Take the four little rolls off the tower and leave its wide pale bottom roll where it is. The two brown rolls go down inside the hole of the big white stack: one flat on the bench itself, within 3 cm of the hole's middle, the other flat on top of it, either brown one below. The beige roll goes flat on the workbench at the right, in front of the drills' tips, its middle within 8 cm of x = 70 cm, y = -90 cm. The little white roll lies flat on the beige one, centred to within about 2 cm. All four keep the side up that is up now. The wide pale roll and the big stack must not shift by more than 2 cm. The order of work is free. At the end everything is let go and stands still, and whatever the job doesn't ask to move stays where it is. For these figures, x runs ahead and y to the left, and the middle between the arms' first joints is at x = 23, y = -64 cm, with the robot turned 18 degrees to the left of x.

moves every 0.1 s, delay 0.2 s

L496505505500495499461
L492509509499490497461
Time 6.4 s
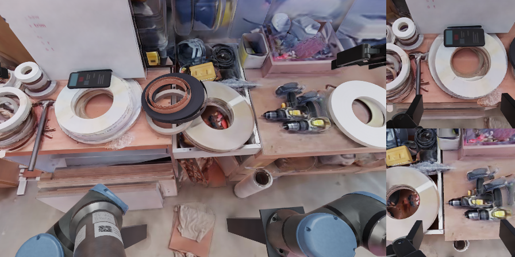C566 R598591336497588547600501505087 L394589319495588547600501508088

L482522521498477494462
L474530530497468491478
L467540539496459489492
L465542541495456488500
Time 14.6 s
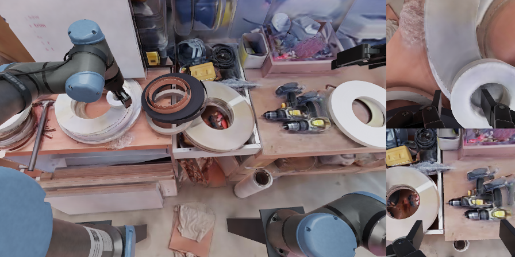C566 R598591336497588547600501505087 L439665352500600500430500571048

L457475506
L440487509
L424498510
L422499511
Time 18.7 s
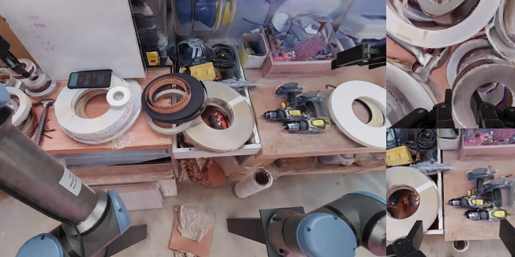C566 R598591336497588547600501505087 L342658377500600500430500572024

L499498500
L499498500
L499498500
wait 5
L504499495
L508498490
L520497475
L529496465
L546495459
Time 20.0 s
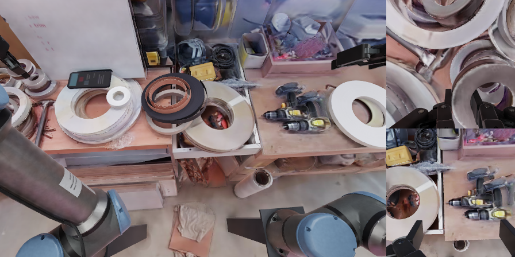C566 R598591336497588547600501505087 L344657375500600500430500572024

L556495461
L568498469
L571499476
L574501482
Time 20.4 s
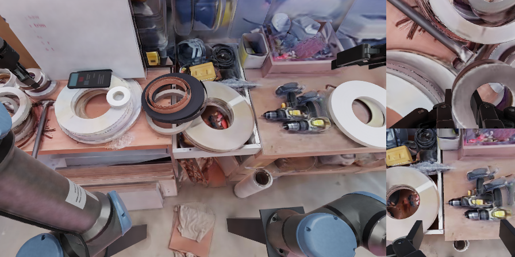C566 R598591336497588547600501505087 L364655360500600500430500572024

L573501482
L573501483
L573501483
L563505486
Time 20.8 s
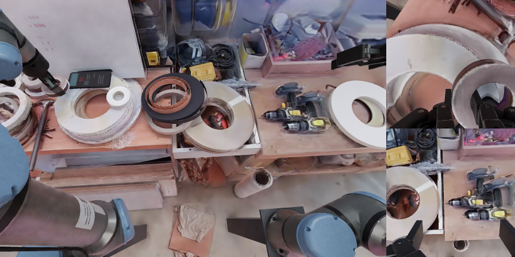C566 R598591336497588547600501505087 L387655355500600500430500572024

L554510488
L532525493
L519538495
L505548499
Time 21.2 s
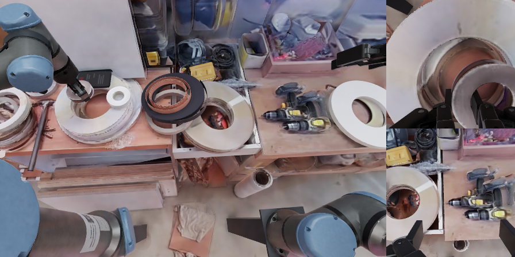C566 R598591336497588547600501505087 L409657350500600500430500572024

L502549501
L494544506
L490540510
L491534508
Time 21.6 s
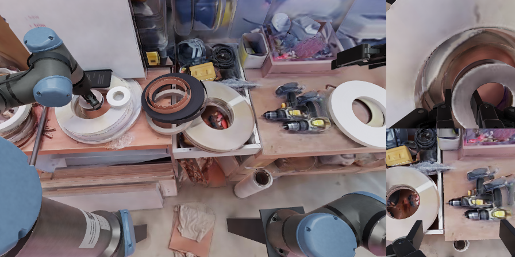C566 R598591336497588547600501505087 L411672350500600500430500572024

L497533504
L500526500
L501521499
L501512498
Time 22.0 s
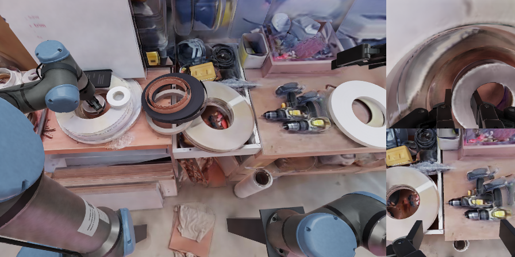C566 R598591336497588547600501505087 L408684353500600500430500572024

L501507498
L501503499499500500514
L501503499499500500506
L501503499500499500506
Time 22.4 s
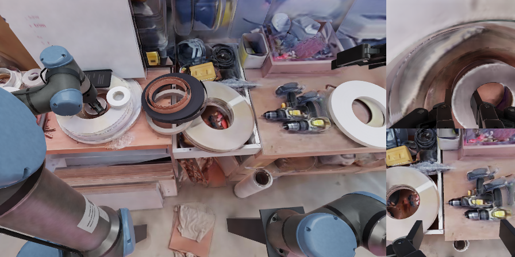C566 R598591336497588547600501505087 L408688353500600500430500572024

L501502499
L501502499
hold
hold
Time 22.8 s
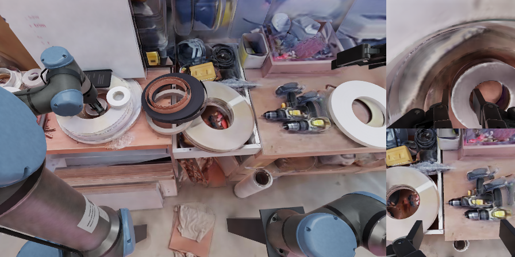C566 R598591336497588547600501505087 L408688353499600500430499571030

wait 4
L501493499
L500484499
L500461500500501500518
L500443502500501500518
L499430502500500500516
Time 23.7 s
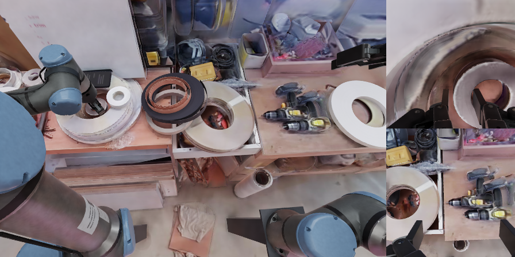C566 R598591336497588547600501505087 L408685352500600500429500571031

L498429502
L482445504
L467463507
L443485511
